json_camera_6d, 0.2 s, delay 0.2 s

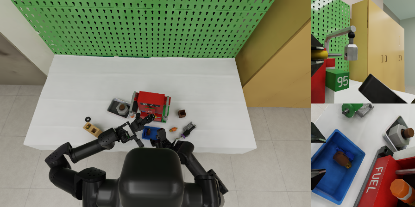R -12 256 1154, -48 -15 87, 85 -34 41, 41. L -18 83 984, 85 -48 22, 0 42 91, 15. Camera 1249, 2 -42 -91
{"right": {"position": [-0.012, 0.256, 1.154], "rotation": [-0.230, -0.930, -0.288, 0.849, -0.336, 0.408], "gripper": 0.041}, "left": {"position": [-0.018, 0.083, 0.984], "rotation": [0.525, 0.774, -0.354, -0.001, 0.417, 0.909], "gripper": 0.015}}

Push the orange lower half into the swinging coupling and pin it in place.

{"right": {"position": [0.018, 0.267, 1.154], "rotation": [-0.512, -0.813, -0.278, 0.718, -0.582, 0.382], "gripper": 0.041}, "left": {"position": [-0.018, 0.083, 0.984], "rotation": [0.525, 0.774, -0.354, -0.001, 0.416, 0.909], "gripper": 0.000}}
